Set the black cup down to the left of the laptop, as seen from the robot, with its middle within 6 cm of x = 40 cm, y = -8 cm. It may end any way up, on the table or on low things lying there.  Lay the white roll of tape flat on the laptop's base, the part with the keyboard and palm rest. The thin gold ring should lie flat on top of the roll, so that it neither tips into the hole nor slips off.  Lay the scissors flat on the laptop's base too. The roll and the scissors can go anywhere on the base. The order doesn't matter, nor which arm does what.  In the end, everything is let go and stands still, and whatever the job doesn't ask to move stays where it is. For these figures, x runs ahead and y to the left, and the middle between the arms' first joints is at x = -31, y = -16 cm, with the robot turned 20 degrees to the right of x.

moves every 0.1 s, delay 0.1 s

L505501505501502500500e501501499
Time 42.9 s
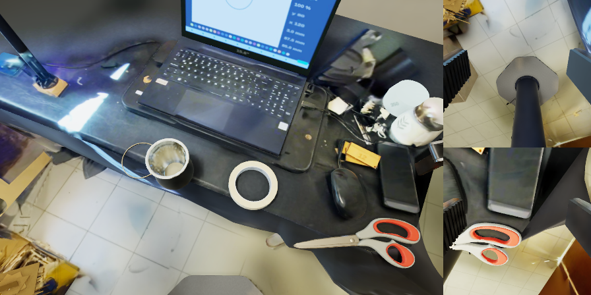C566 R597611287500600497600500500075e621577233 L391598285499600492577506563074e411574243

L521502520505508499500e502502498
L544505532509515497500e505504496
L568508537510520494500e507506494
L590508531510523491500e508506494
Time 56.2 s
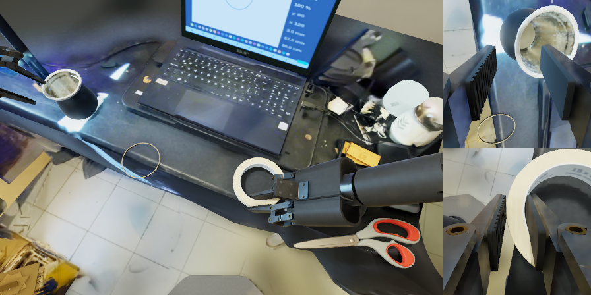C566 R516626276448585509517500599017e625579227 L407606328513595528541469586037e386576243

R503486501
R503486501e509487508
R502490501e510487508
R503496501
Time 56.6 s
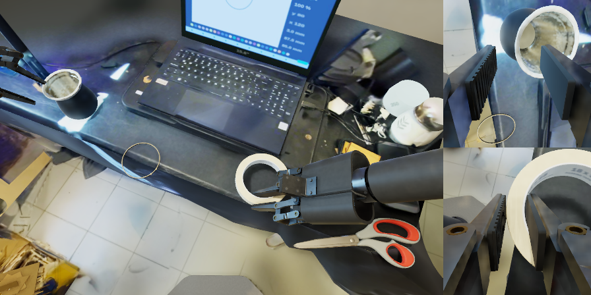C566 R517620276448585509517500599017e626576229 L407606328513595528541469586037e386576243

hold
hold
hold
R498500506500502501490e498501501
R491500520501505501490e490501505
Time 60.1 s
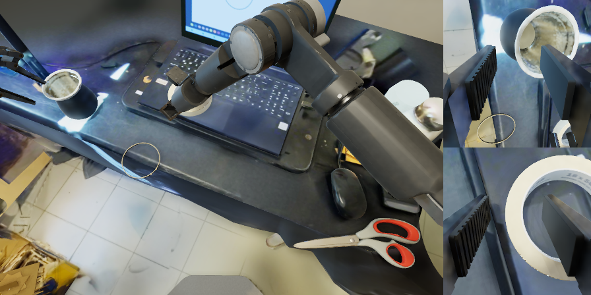C566 R473626334460584535565499576043e567562249 L407606328513595528541469586037e386576243

hold
R501495499
R502489498
R502486499
R503486499
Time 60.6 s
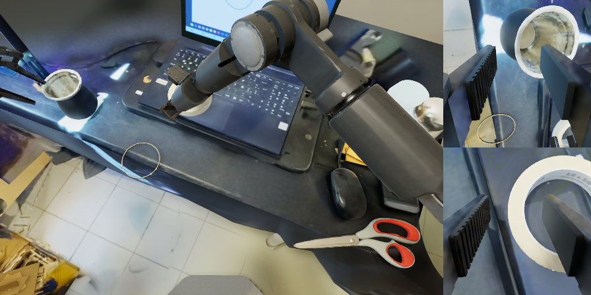C566 R473624333460585535565499576043e568561249 L407606328513595528541469586037e386576243

R503486499
R503486499e508492507
R503487499e508492507
R504492501
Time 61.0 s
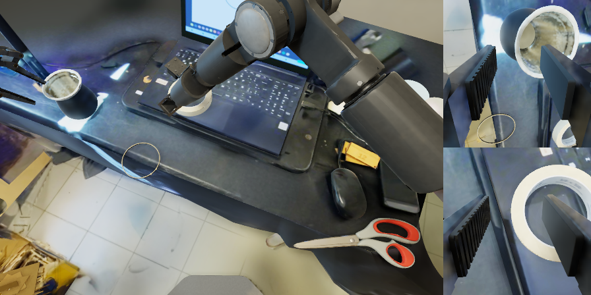C566 R474619332459585535565500576043e570560251 L407606328513595528541469586037e386576243

R501498501
hold
hold
R504498501501499499500e504498502
R515493505504496498500e518496506
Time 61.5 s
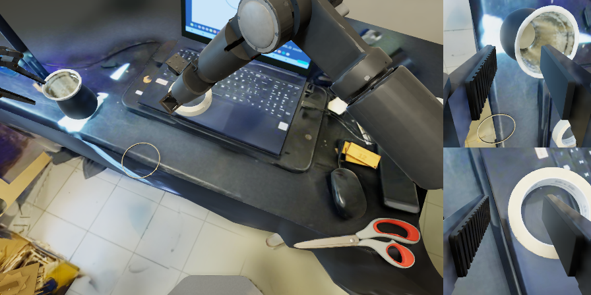C566 R475617332460585535565499576043e573559252 L407606328513595528541469586037e386576243

R530489508508491496500e537493509
R547489506510487492500e554488512
R562493498510484489500e569482511
R574500485509481487500e581475506
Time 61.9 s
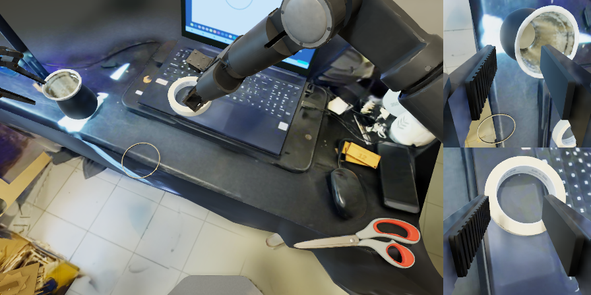C566 R488613332460584538551486585043e589555255 L407606328513595528541469586037e386576243

R586509468506480486500e589469499
R597518450501480485500e592463489
R602524433496481485500e588460480
R603525419491484487500e583459471
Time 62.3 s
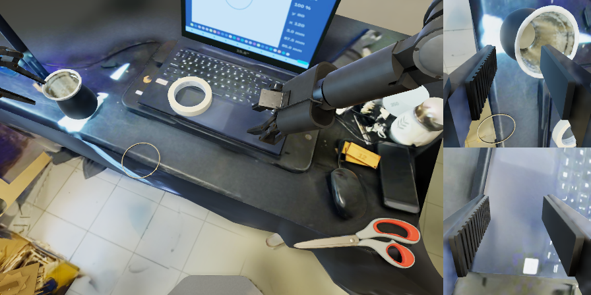C566 R516616317465588531521475594043e620544255 L407606328513595528541469586037e386576243

R596522410488487489500e574460464
R584515409487490492500e562464461
R566509418488493495500e549471463
R547504436490496497500e535479469
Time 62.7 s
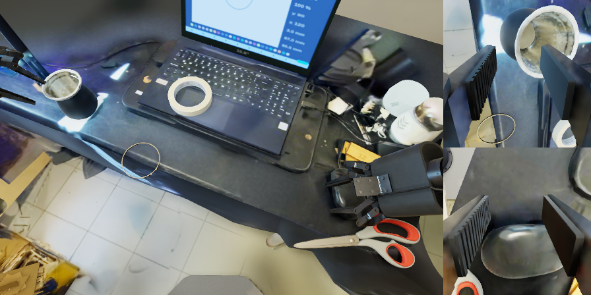C566 R554625279474596509496490599043e650528241 L407606328513595528541469586037e386576243

R527501462494498499500e520487481
R512500486e508495492
R504500498
hold
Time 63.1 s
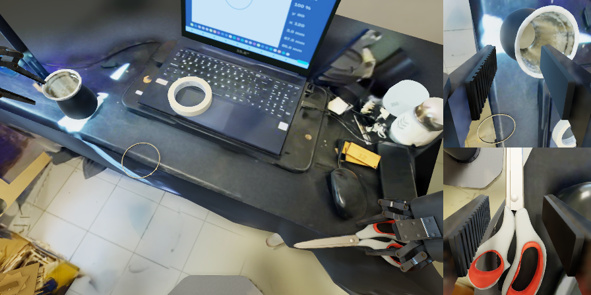C566 R566626260476597498492500600043e660522233 L407606328513595528541469586037e386576243

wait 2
R500506500
R501512500
R502514498
R502514498
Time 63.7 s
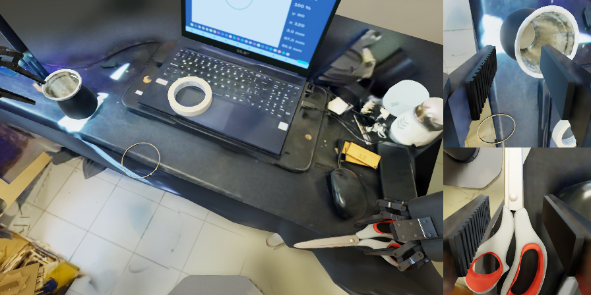C566 R567629260475597499492499600043e660523232 L407606328513595528541469586037e386576243

R501509499e497496504
R500509499e496495505
R501512500
R500511499
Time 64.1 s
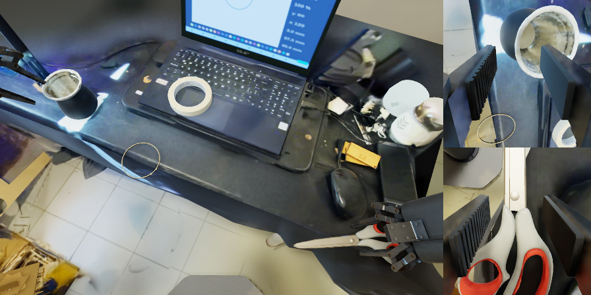C566 R567633260475597498492499600043e659523233 L407606328513595528541469586037e386576243

R500509499
R500507499
R500504499499501500491
R500501499499501500491e498496503
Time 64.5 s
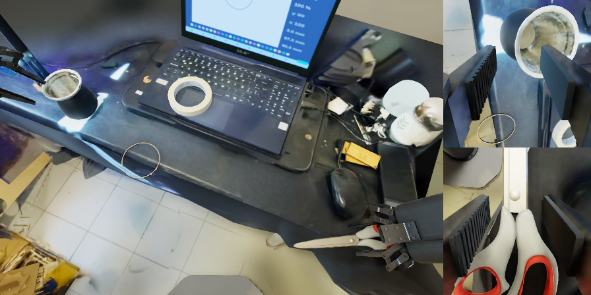C566 R567636260475597498492500600043e659525234 L407606328513595528541469586037e386576243

R500500500500500500481e498495503
R501501499500499499481
R501501499500500499481
R502501499500500499482
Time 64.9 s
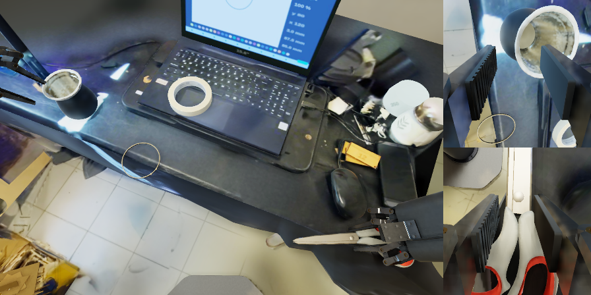C566 R567636261475597498492500600028e658523234 L407606328513595528541469586037e386576243

R500499499500500500491
R501501499500500500491
R501495500500500500491
R501488500
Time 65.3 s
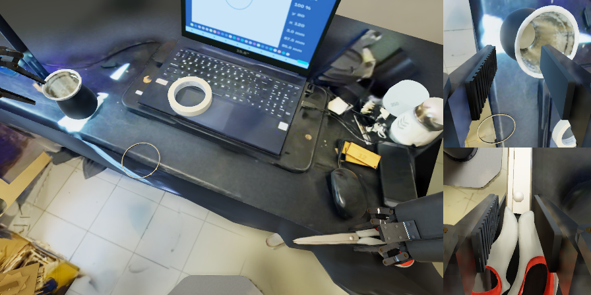C566 R567636260476597498492500600028e658523234 L407606328513595528541469586037e386576243

R500486500
R500486501
R500490501
R500490501e499487502
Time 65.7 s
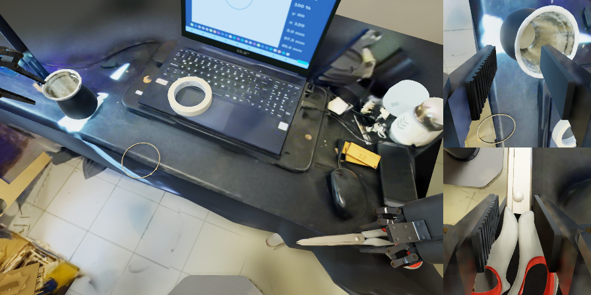C566 R567631260476597498492500600028e659520234 L407606328513595528541469586037e386576243

R500487500e499484502
R501486501
R500486502
R500491502
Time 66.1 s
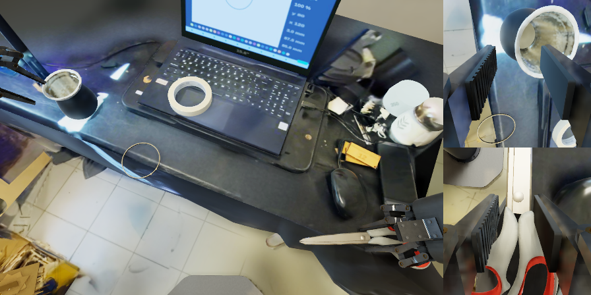C566 R567627260476597498492500600028e659516234 L407606328513595528541469586037e386576243

R500496501
Re499495501
Re499495502
hold
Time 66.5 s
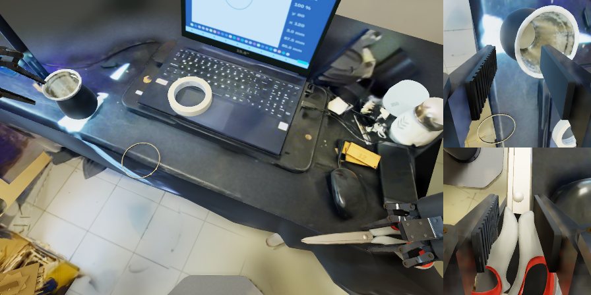C566 R567624260476597498492500600028e659514234 L407606328513595528541469586037e386576243

hold
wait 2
R499501504e498501502
R497501517501503499490e493502507
R494502533502506498490e487503514
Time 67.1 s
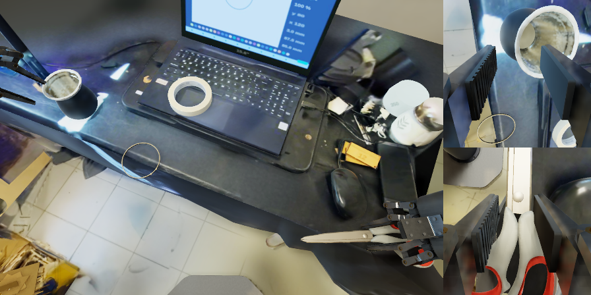C566 R567624262476597499493500600028e658514235 L407606328513595528541469586037e386576243

R489502547504508499490e480505520
R484501558504511499490e474506524
R480500567504513498490e466508528
R473498573505515499490e459509531
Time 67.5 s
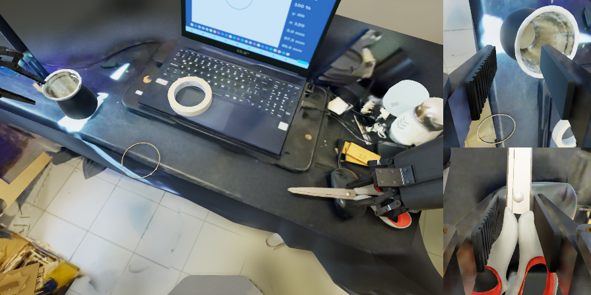C566 R563625284479598507509495599028e649515243 L407606328513595528541469586037e386576243

R468495575505517500490e455509530
R464494573504518501490e450510529
R458493568503519502490e445510527
R457493561502520502490e442510524
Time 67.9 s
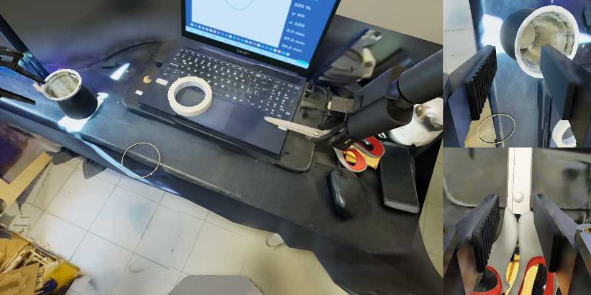C566 R551623316483597519536488593028e631519256 L407606328513595528541469586037e386576243

R455493552501520503490e441510520
R455495542500520504490e441509515
R457498533499520504490e442508511
R458500522497518504490e444507507
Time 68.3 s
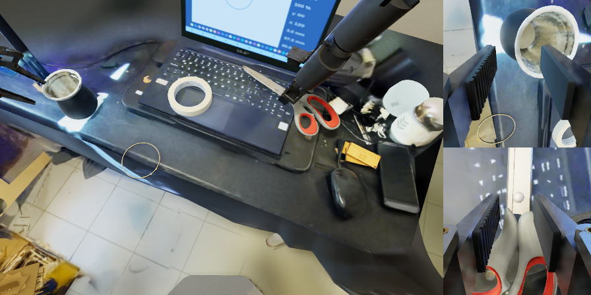C566 R535620338486596525564489576027e607523263 L407606328513595528541469586037e386576243

R461503514496517504490e447506503
R466505507496516503490e453505500
R471506500496513502490e460504498
R475506497497510502490e469503497
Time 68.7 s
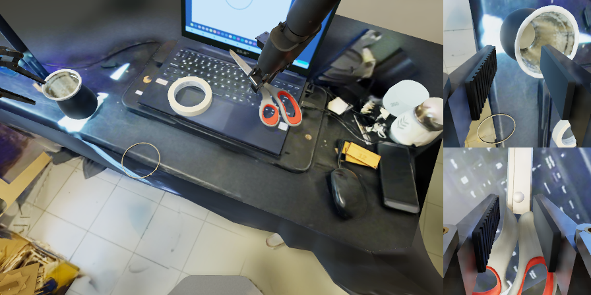C566 R521621344488596523582496557027e586525265 L407606328513595528541469586037e386576243

R482505496497507502490e477502497
R490503496498504501490e487501498
R496501498e495501499
hold
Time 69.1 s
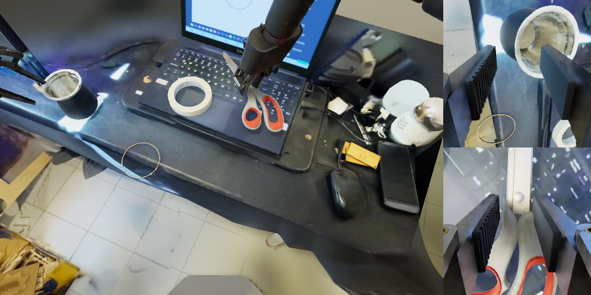C566 R515623343488597521587500549027e578526264 L407606328513595528541469586037e386576243

hold
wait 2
R500506500
R500510500
R500510500
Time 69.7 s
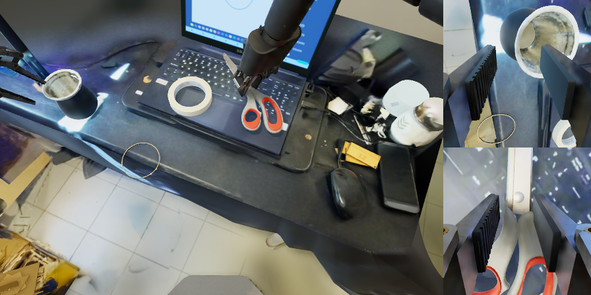C566 R515624343488597521587500549027e577527264 L407606328513595528541469586037e386576243

R499509500
R499508499
R499507499
R500504500500499500517
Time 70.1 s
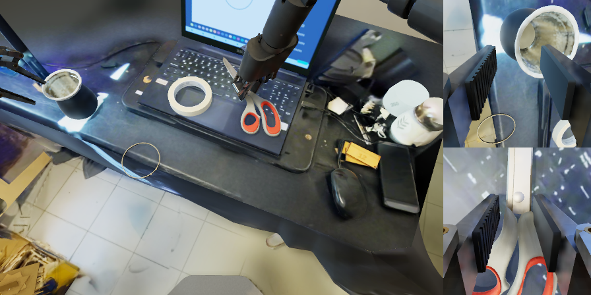C566 R515628343488597521587500549027e576529263 L407606328513595528541469586037e386576243

R500501500500500500517
R500499500500500500514
hold
hold
